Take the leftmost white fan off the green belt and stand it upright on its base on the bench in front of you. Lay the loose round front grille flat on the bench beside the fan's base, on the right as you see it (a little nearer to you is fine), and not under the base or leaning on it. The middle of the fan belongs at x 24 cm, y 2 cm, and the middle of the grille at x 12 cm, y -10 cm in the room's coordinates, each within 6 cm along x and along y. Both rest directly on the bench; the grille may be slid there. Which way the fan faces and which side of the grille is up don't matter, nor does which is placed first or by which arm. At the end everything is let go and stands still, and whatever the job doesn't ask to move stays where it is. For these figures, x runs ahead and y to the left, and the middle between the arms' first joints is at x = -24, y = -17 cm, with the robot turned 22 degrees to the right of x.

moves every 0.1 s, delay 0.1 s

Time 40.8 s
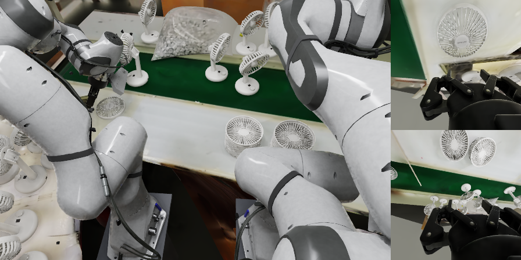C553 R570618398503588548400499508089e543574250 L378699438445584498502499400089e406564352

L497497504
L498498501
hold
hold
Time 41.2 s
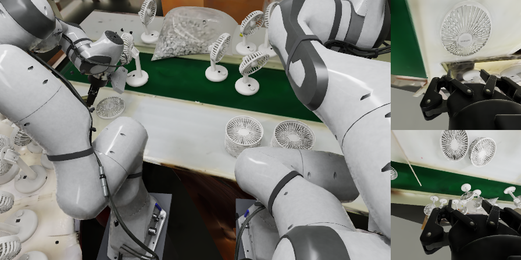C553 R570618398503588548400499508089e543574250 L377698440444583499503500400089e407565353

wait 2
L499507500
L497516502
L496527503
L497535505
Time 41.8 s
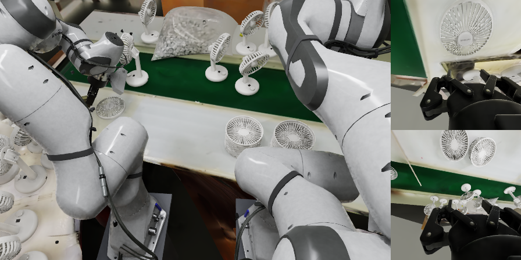C553 R570618398503588548400499508089e543574250 L376699440443582499502501400089e406565354

L497538506
L498533507
L498528507
L498523507
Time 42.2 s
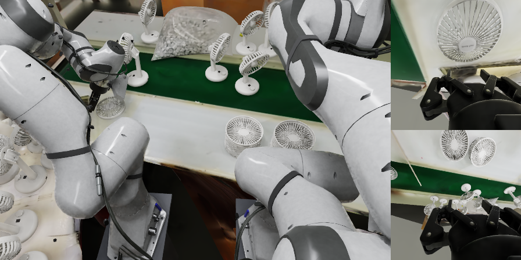C553 R570618398503588548400499508089e543574250 L375708440443582499502501400089e402570357

L498517506
L499515505
L500514503e496510509
L501512503e498508509
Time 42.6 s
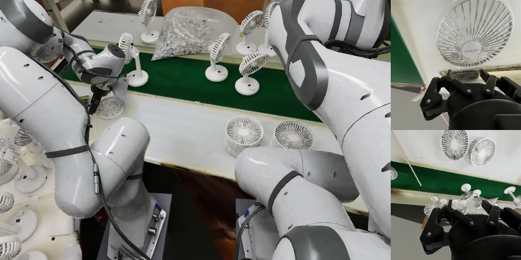C553 R570618398503588548400499508089e543574250 L374712441444583499502501400089e400573359

L501511503
L502511503
L501510503
L501510503
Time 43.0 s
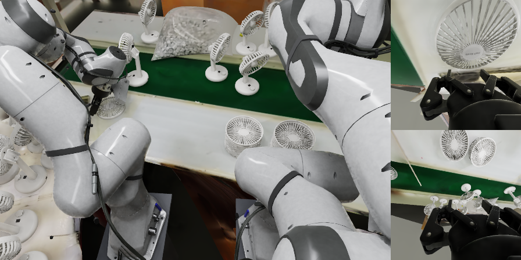C553 R570618398503588548400499508089e543574250 L374714441443582499502500400089e400574361

L501509503
L502509503
L502508503
L502508502
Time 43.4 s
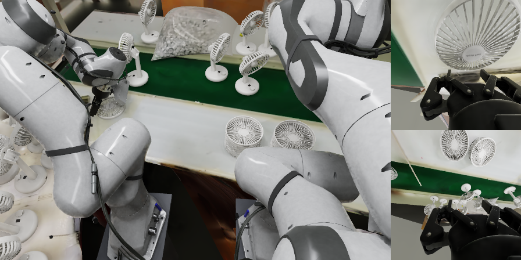C553 R570618398503588548400499508089e543574250 L374715441443582499502500400089e400575361

L502508502
L502508502
L502507503
L502507503
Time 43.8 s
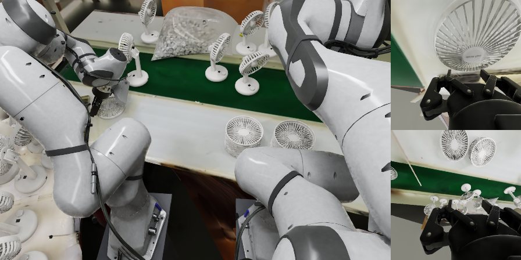C553 R570618398503588548400499508089e543574250 L374715441443582499502500400089e399576362

L501506503
L501506502
L501505502
L501504501
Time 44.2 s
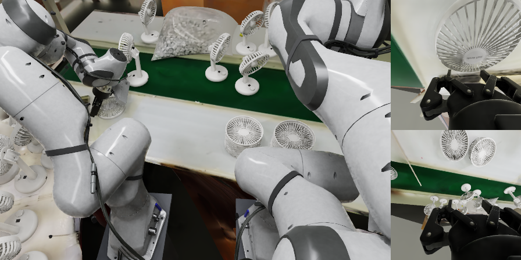C553 R570618398503588548400499508089e543574250 L374716441443582499503500400089e399576362

L501504501
L502504500
L502504500
L502504500
L502504500
L502504500
L502504500
L502504500
L502504500
L502500500
L503497500
L508497500
L513498500
L525498496500502497500
L535498492499504495500
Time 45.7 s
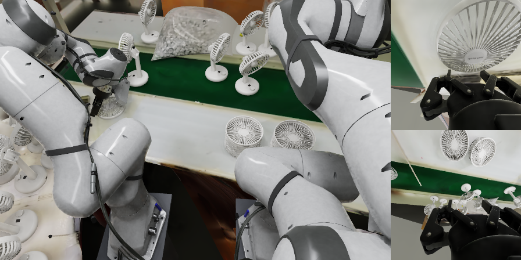C553 R570618398503588548400499508089e543574250 L375716442444583499502500400089e399576362

L545499484499506492500
L551499477499507489500
L546499473499506489500
L547500467498506488500e514477483
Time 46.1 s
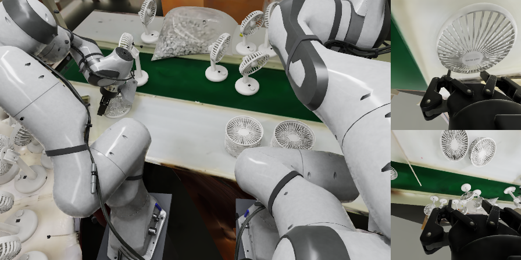C553 R570618398503588548400499508089e543574250 L385716443448585503495501400089e400575362

L547500463497506487500e515476482
L542500463497506488500
L544500459496506488500
L500500500500500500500
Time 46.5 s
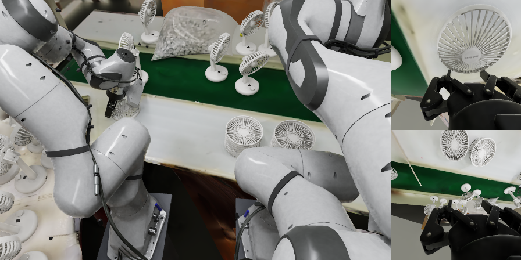C553 R570618398503588548400499508089e543574250 L395716440455589507489502401089e402571359

L500500500500500500500
L494500503
L496500501
L497500499
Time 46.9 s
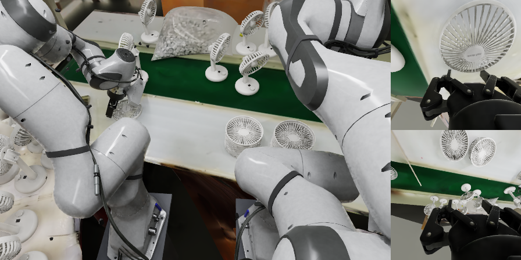C553 R570618398503588548400499508089e543574250 L396716440457590508488503401089e402571359

L498500498
L498500498
L500499497498500501500
L503498495496500500500
L508498494496501499500
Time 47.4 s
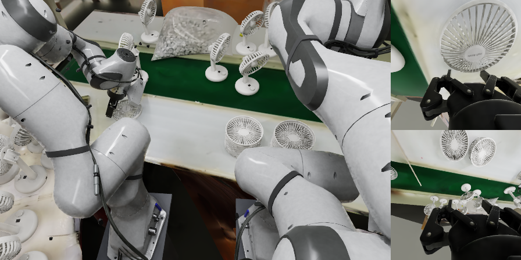C553 R570618398503588548400499508089e543574250 L396716440456589507488503401089e402571359

L514498492496502497500
L523499488496506494500
L532499484496509491500
L539499479495511488500
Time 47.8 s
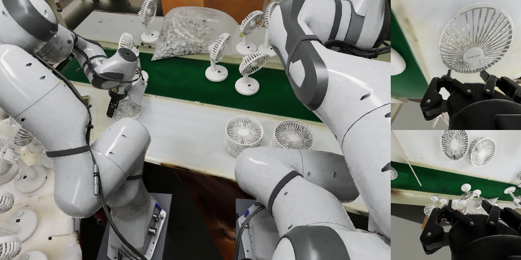C553 R570618398503588548400499508089e543574250 L398717440457590507485501401089e403571359

L542500474495512486500
L543500469495512485500
L542500466495512485500
L542500462494512484500
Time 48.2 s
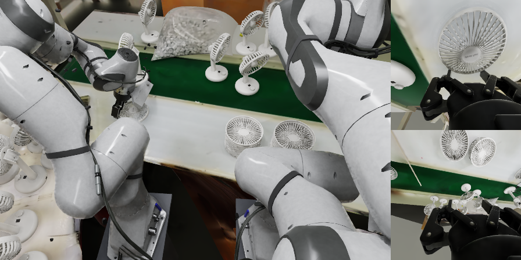C553 R570618398503588548400499508089e543574250 L407717438466594509474500404089e402570358

L542500460493512485500e507485482
L500500500500500500500
L500500500500500500500
L501500501
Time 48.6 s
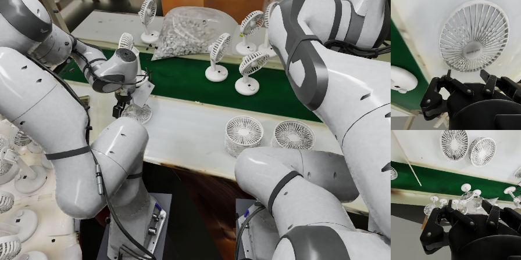C553 R570618398503588548400499508089e543574250 L409717437469595510471500404089e402570356

hold
hold
L504498500499503498500
L506496499499504497500
L509496497499504497500
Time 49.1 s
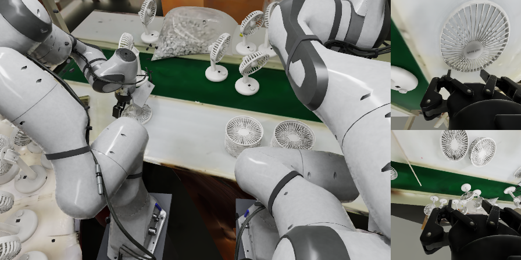C553 R570618398503588548400499508089e543574250 L409717437469595510470500405089e402570357

L512496496499503497500
L518496491499504497500
L524495486499506497500
L528495481499507497500
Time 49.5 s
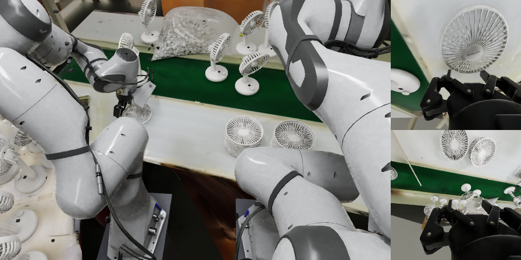C553 R570618398503588548400499508089e543574250 L411717437470595510467500406089e402570357

L530495476499508497500
L529495472499509498500
L527494469500509499500
L525494467500509499500
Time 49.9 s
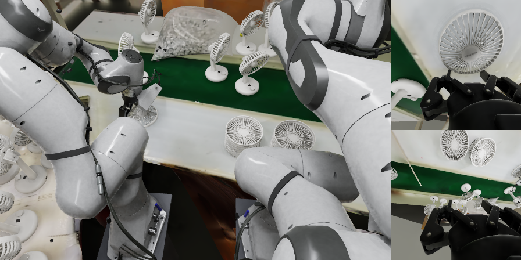C553 R570618398503588548400499508089e543574250 L419717434473596511460500408089e403569356

L524494465500508500500
L522494464500507500500e526477488
L521494463500506500500e528477488
L520494462500505500500
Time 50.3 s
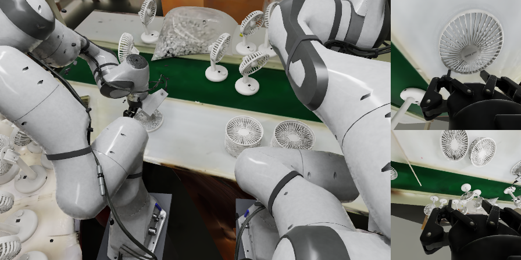C553 R570618398503588548400499508089e543574250 L426717429475596514452500412089e406567355

L520494462500505501500
L519494462500504502500
L519493462501504502500
L517494463501503502500
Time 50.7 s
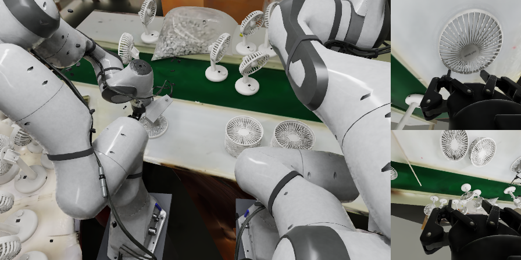C553 R570618398503588548400499508089e543574250 L432717422477596515448500415089e409564354

L514494466501503502500
L511494469
L509494473
L507494476
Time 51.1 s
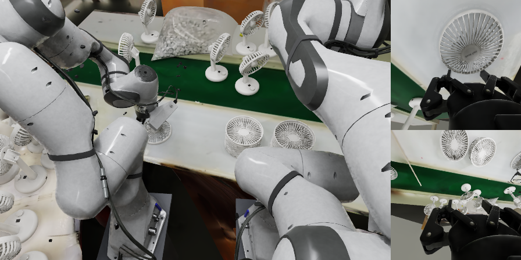C553 R570618398503588548400499508089e543574250 L436717415477596516445501416089e413561352

L506494479
L505494480500501501500
L504494482
L503494483
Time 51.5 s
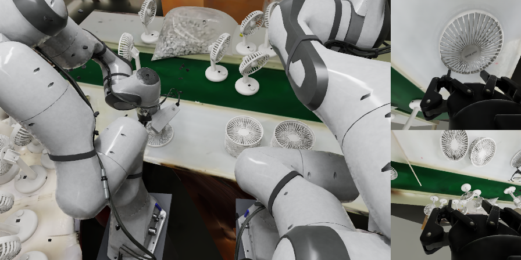C553 R570618398503588548400499508089e543574250 L438717412477596516445500417089e415560352

L503494483
L502494485
L501494486
L500494488
